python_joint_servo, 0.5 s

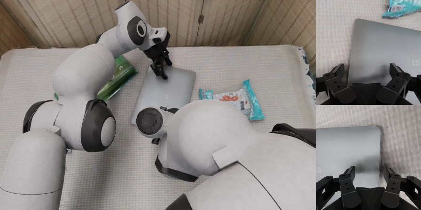R joints 45 20 -19 -144 -45 173 132, 432 -21 29, 28 -7 -96, -93 23 -29, 54. L joints -8 71 -10 -48 -25 105 50, 692 -45 26, -30 -50 -81, -95 20 23, 85. Camera 152 -39 863, 41 4 -91, 2 -100 -3
right.servo_j([0.790, 0.348, -0.336, -2.513, -0.792, 3.026, 2.295])
right.gripper.move(0.054)
left.servo_j([-0.145, 1.237, -0.181, -0.834, -0.433, 1.830, 0.865])
left.gripper.move(0.085)

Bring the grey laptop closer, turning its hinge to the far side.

right.servo_j([0.761, 0.359, -0.317, -2.495, -0.771, 3.027, 2.264])
left.servo_j([-0.136, 1.174, -0.186, -0.956, -0.441, 1.886, 0.893])
